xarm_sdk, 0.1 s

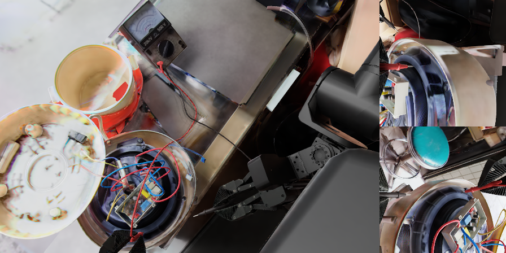R 167 -34 194, 30 65 -69, 85 -52 -12, 8. L 246 116 231, 10 -72 -69, 99 17 -3, 8. Camera 183 38 907, 19 -21 -96, -73 -68 0
right.set_servo_cartesian([166.9, -33.9, 193.5, -170.4, -45.2, 51.8])
right.set_gripper_position(75)
left.set_servo_cartesian([246.1, 115.7, 231.5, -177.4, 46.5, 101.4])
left.set_gripper_position(75)

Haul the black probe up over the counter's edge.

right.set_servo_cartesian([167.6, -28.8, 179.7, -172.5, -47.3, 54.8])
right.set_gripper_position(0)
left.set_servo_cartesian([247.5, 113.3, 230.3, -178.0, 47.0, 100.8])
left.set_gripper_position(0)
